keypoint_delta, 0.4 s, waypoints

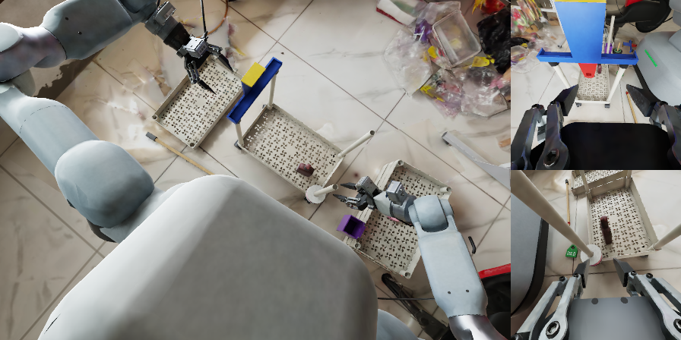R 287 993 91, -58 77 27, 62 19 76, 46. L -93 803 393, 69 54 -49, -57 -2 -82, 85. Camera 1181, 0 99 16, 100 0 0

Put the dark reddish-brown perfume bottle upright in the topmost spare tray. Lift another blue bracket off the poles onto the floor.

R471515564488486490453465504 L541465519503479488513476492
